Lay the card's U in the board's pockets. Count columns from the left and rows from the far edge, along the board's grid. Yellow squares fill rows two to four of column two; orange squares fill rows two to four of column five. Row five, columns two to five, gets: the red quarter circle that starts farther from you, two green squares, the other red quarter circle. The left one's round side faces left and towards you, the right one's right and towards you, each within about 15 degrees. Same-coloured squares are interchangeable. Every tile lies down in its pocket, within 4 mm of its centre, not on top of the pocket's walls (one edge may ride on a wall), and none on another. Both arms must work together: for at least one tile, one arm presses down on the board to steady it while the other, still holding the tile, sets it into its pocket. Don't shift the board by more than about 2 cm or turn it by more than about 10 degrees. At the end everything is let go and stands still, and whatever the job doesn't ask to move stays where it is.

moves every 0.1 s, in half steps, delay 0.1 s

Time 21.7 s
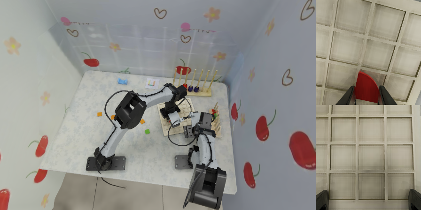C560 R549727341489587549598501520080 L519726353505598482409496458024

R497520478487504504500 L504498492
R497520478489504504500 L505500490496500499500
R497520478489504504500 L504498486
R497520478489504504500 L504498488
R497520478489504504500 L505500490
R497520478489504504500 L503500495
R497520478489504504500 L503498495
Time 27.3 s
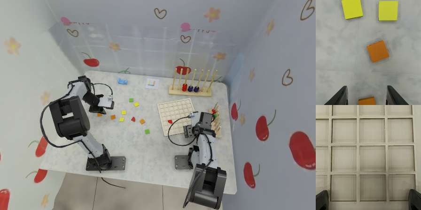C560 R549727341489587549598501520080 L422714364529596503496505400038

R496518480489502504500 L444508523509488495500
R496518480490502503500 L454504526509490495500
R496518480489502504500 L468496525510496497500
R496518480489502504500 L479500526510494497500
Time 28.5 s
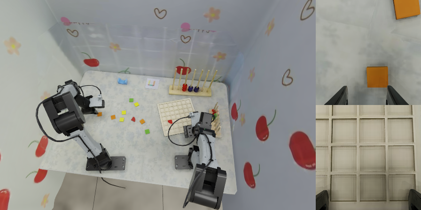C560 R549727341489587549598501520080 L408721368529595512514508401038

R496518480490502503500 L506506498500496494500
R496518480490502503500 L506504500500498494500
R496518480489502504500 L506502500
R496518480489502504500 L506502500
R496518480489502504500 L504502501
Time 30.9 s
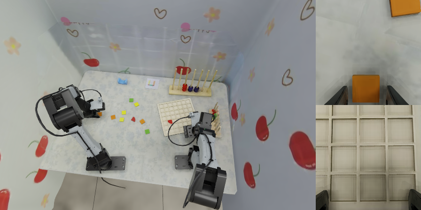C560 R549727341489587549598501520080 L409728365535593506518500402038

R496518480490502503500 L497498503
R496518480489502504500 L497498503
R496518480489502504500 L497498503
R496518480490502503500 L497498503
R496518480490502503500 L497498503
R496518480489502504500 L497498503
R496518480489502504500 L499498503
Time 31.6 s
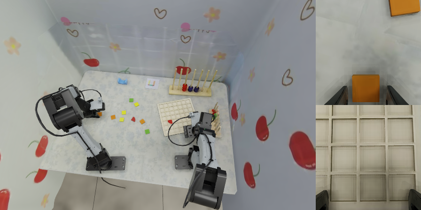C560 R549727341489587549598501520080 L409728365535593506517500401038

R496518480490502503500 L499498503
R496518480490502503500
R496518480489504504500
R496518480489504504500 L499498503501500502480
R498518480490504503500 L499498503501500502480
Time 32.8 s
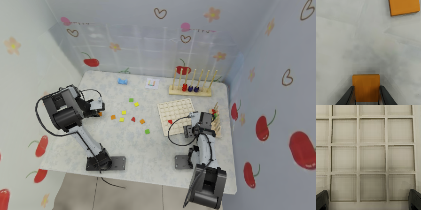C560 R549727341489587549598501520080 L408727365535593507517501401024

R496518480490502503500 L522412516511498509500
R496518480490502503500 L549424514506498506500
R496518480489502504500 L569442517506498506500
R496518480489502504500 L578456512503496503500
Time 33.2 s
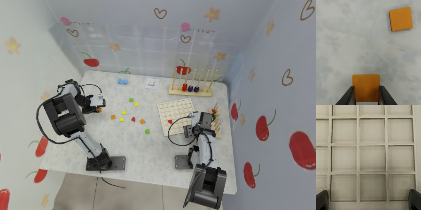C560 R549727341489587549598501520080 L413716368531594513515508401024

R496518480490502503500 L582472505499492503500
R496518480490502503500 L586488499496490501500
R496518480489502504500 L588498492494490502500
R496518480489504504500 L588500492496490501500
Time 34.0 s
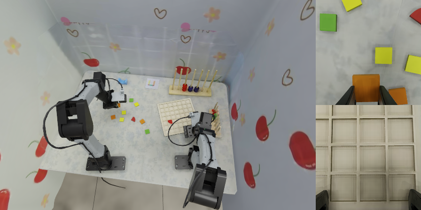C560 R549727341489587549598501520080 L442712372529595514513510401024

R496518480490502503500 L582500494495488504500
R498518480489504504500 L581498497497488503500
R498518480489504504500 L579498504499488503500
R496518480490504503500 L580498507499490503500
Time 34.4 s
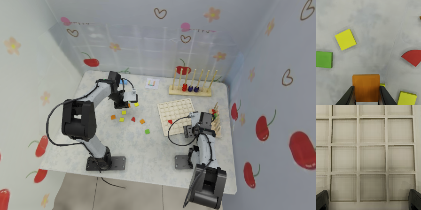C560 R549727341489587549598501520080 L457712371528595512514509401024

R496518480490502503500 L582498513499490504500
R498518480489504504500 L583500517499490504500
R498518480489504504500 L583500517501488504500
R496518480490502503500 L582500517501488504500
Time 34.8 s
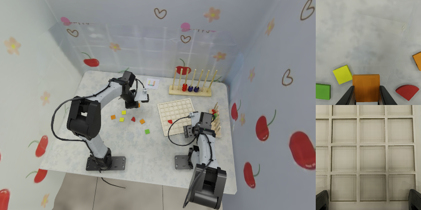C560 R549727341489587549598501520080 L471712372526596512514509401024

R496518480490502503500 L583498517501490504500
R496518480489502504500 L583498517501490504500
R496518480489502504500 L585500516501490504500
R496518480490502503500 L585500514499490504500
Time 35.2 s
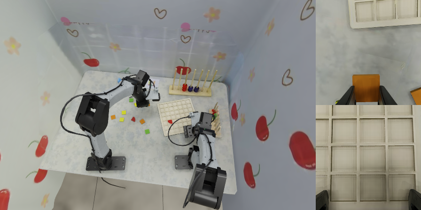C560 R549727341489587549598501520080 L486712374525596513515510402024

R496518480490502503500 L582502513499490504500
R498518480489504504500 L582502511499492504500
R498518480489504504500 L582502511499492504500
R496518480490502503500 L584502512499492504500
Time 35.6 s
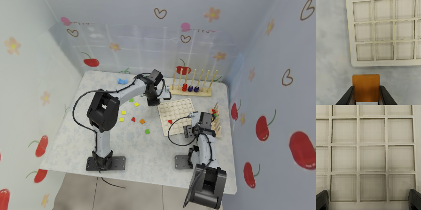C560 R549727341489587549598501520080 L501712375524596513515510402024

R496518480490502503500 L584504512501492504500
R496518480489502504500 L584504512501492504500
R496518480489502504500 L583504510501492504500
R496518480489502504500 L582514511501492504500
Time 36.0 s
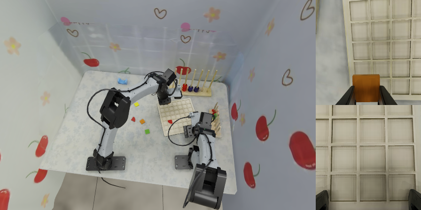C560 R549727341489587549598501520080 L515712377523596513516510402024

R496518480490502503500 L575522509501494504500
R496518480490502503500 L561526507500494506500
R496518480489502504500 L549524507500494506500
R496518480489502504500 L534516508501494504500
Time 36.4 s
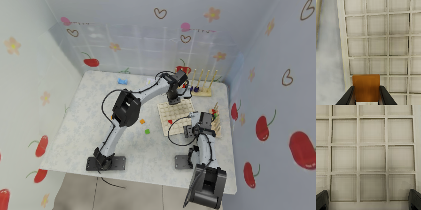C560 R549727341489587549598501520080 L527714378522597513517510402024

R496518480490502503500 L523520505503496503500
R496518480490502503500 L516524503
R496518480489502504500 L515528501
R496518480489502504500 L516528503
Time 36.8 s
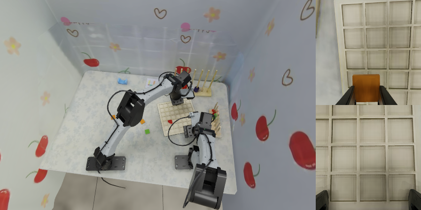C560 R549727341489587549598501520080 L531717379521597513518510402024

R496518480490502503500 L516524503
R496518480490502503500 L516520505
R496518480489502504500 L516520503
R496518480489502504500 L516520503
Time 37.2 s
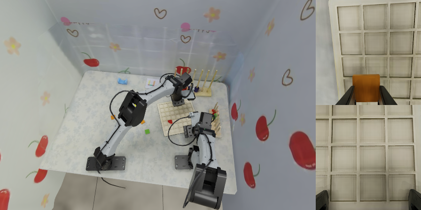C560 R549727341489587549598501520080 L532720379520597513518510402024

R496518480490502503500 L511516503
R496518480490502503500 L509512503
R496518480489502504500 L508508504
R496518480489504504500 L508508504
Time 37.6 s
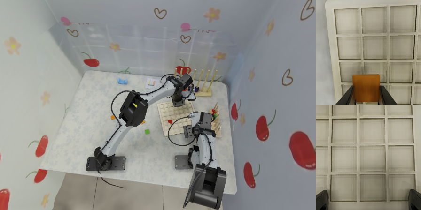C560 R549727341489587549598501520080 L533721379520597513518509402024

R496518480490504503500 L507508502
R498518480490504503500 L507508502
R498518480489504504500 L504508501
R498518480489504504500 L503504501
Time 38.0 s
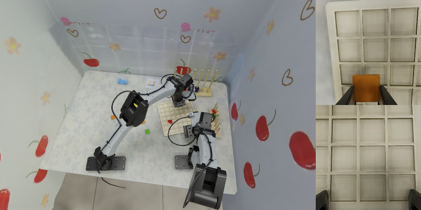C560 R549727341489587549598501520080 L534722379520597514518510402024

R498518480489502504500
R496518480490502503500
R496518480490502503500
R496518480489502504500
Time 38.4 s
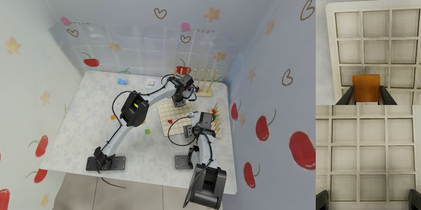C560 R549727341489587549598501520080 L534722379520597514518511402024

R496518480489502504500
R496518480490502503500 L499506496499498503500
R496518480490502503500 L498512494497498503500
R496518480489502504500 L499518492495498504500
R496518480489502504500 L497520490496500506500
R496518480490502503500 L495518491496500506500
R496518480490502503500 L496514493
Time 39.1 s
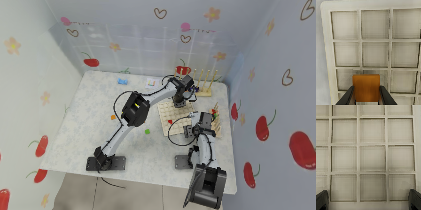C560 R549727341489587549598501520080 L534724379519597513519510402024

R496518480489502504500 L494510496
R496518480489502504500 L494506496
R496518480490502503500 L494506496
R496518480490502503500 L494506496
R496518480489502504500 L494506496
R496518480489502504500 L494506496
R496518480489502504500 L494506496
R496518480490502503500 L494506496
R496518480490502503500 L496506495
R496518480489502504500 L494506496
R496518480489502504500 L496504495
R496518480489502504500 L496506495
R496518480490502503500 L496504495
R496518480490502503500 L496504495
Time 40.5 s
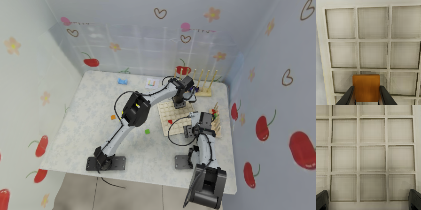C560 R549727341489587549598501520080 L534726378518598513519509402024

R496518480489504504500 L497502497
R498518480489504504500
R498518480490504503500
R498518480490504503500 L501502491498500501500
R496518480489502504500 L502502487496500501500
R496518480489502504500 L502502487
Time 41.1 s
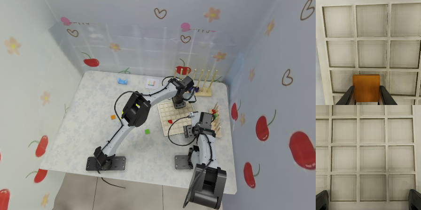C560 R549727341489587549598501520080 L534726378517598513519510402024

R496518480489502504500 L504502488
R496518480490502503500 L509500489
R496518480490502503500 L511500490
R496518480489502504500 L514500491499502498500
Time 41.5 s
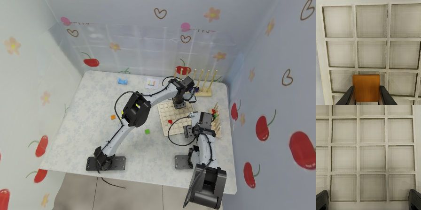C560 R549727341489587549598501520080 L534726378516598513520510402024

R496518480489502504500 L513500496
R496518480490502503500 L510500497
R496518480490502503500 L508500499
R496518480490502503500 L508502499
R496518480489504504500 L508500499
R496518480489504504500 L508500499
R498518480490504503500 L508500499
R498518480490504503500 L508500499
R498518480489504504500 L508500499
R498518480489504504500 L508500499
R496518480490502503500 L508500499
R496518480490502503500 L506500498
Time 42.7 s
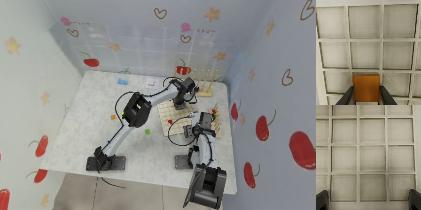C560 R549727341489587549598501520080 L535726377516598513519510402024

R496518480489502504500
R496518480489502504500
R496518480490502503500
R496518480490502503500 L504500499
R496518480489502504500 L506500498
R496518480489502504500 L504500499
R496518480490502503500
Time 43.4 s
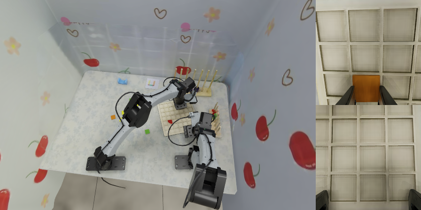C560 R549727341489587549598501520080 L535726377517598513519509402024

R496518480490502503500
R496518480489502504500
R496518480489504504500
R496518480489502504500
R498518480490504503500
R498518480490504503500
R496518480489504504500
R496518480489504504500
R498518480490504503500
R498518480489504504500
R498518480489504504500
R498518480490504503500 L498502501497500497500
R496518480490502503500 L497504503496500493500
R496518480489502504500 L495506504493500492500
R496518480489502504500 L493506504490500489500
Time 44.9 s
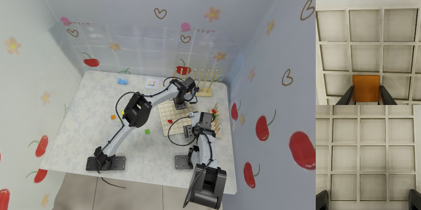C560 R549727340488587548598502520080 L536726377518598513519509402024

R498518482490502501500 L486508502489498491500
R501516483491502499500 L482508504489498493500
R501516483491500499500 L482506504492498496500
R503516482491502499500 L482506504
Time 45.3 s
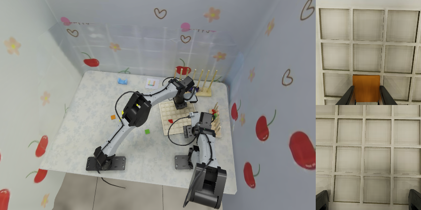C560 R549728340487587548598504519080 L537727377523597509519504402024

R503516482491502499500 L482504504
R501516483491502499500 L482504504
R501516483491500499500 L484504503
R503516482491502499500 L484504503
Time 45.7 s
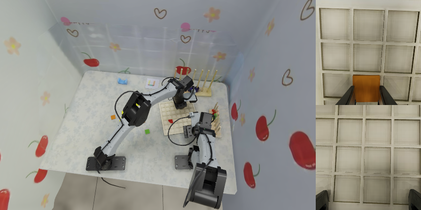C560 R549728340487587548598504519080 L537727377524597507520502402024

R503516482491502499500 L484504503
R501516485493502498500 L484504503
R501516483493502498500 L484504503
R503516482491502499500 L484504503
R503516482491502499500 L484504503
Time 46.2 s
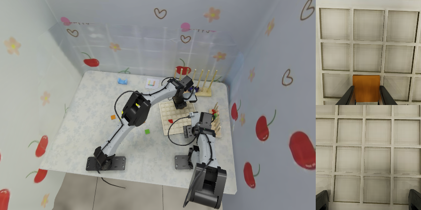C560 R549728340487587548598504519080 L537727377525597507520502402024

R503516482491502499500 L484502503
R501516483491502499500 L484502503
R501516483491502499500 L487502500
R503516482491502499500 L489502499
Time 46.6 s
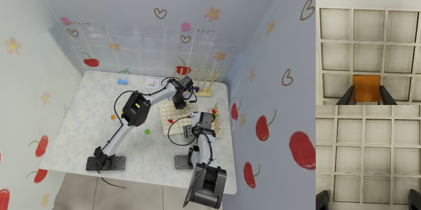C560 R549728340487587548598504519080 L537727377525596507520502402024

R503516482491502499500 L492502501
R503516484491502499500 L492502501
R501516483491502499500 L492502501
R501516483491500499500 L494502500
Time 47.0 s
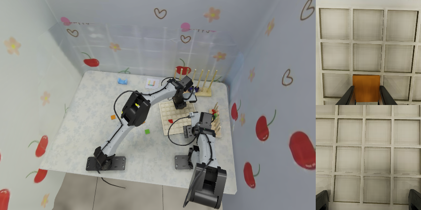C560 R549728340487587548598504519080 L537727377525596507519502402024

R503516482491502499500 L494502502
R503516482491502499500 L496502501
R501516483491502499500 L496502501
R501516483493502498500
R503516484493502498500
R503516482491502499500
R503516482491502499500
R501516485493502498500 L498502501500500500514
R501516483493502498500 L498502501500500500510
R503516482491502499500 L501500502500500500505
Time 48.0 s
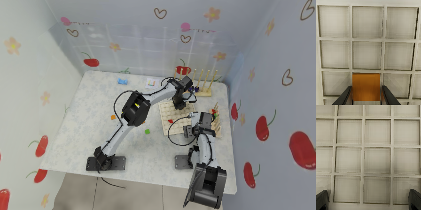C560 R549728340487587548598504519080 L536727376524597506519502402032

R503516484491502499500 L504500505
R503516484491502499500 L506500504
R501516483491502499500 L506500504
R501516483491502499500 L504500505
R503516482491502499500 L506484506503500495500
R503516484491502499500 L509468508506500492500
R503516484493502498500 L512446511509500489500
R501516483491502499500 L512424511510500486500
R501516483491502499500 L490410508510500486504
R503516484491502499500 L469396508512502486500
